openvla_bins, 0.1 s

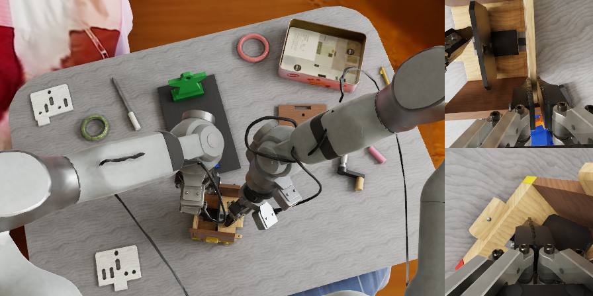R 11 175 1205, -39 56 73, -69 35 -63, 0. L -52 101 1175, -1 33 95, -99 -11 3, 6. Camera 1254, 0 -33 -95

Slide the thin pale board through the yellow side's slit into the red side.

128 128 129 128 128 128 0 128 128 128 128 128 128 49
